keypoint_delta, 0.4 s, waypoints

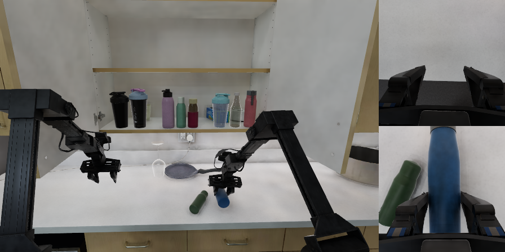R 152 567 858, -11 88 46, 99 9 6, 52. L -356 446 777, -1 88 47, 100 -1 4, 68. Camera 627, 0 25 97, 100 0 0

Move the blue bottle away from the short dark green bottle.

R380456497506498498471499499 L500500500505500500496500500
